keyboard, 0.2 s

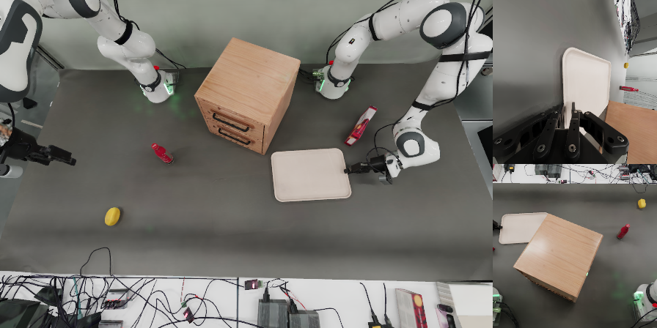R 475 1024 321, -76 65 -4, -65 -76 -3, 20. Camera 1046, -3 94 34, 100 4 0

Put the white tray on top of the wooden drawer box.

> r7 x20
